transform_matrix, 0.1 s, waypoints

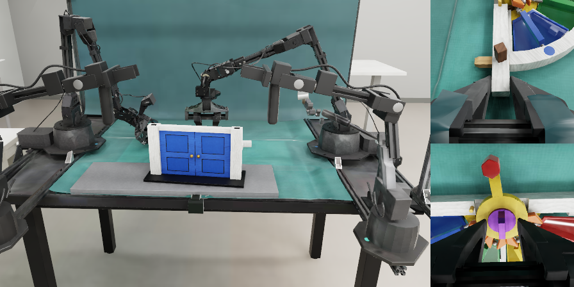R 9 -8 46, -2 0 -100, 4 -100 0, 32. L 17 143 14, 3 -83 -56, -100 -3 -1, 19. Camera -1175 -92 477, 93 4 -36, 5 -100 0
right matrix: 0.999 0.037 -0.022 0.009 0.037 -0.999 -0.005 -0.008 -0.023 0.004 -1.000 0.046; gripper: 0.032
left matrix: 0.012 -1.000 0.028 0.017 -0.560 -0.030 -0.828 0.143 0.828 -0.006 -0.560 0.014; gripper: 0.019

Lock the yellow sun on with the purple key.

right matrix: 0.999 0.043 -0.023 0.010 0.043 -0.999 -0.009 -0.009 -0.024 0.008 -1.000 0.068; gripper: 0.038
left matrix: 0.011 -1.000 0.024 0.017 -0.565 -0.026 -0.825 0.143 0.825 -0.004 -0.565 0.014; gripper: 0.012
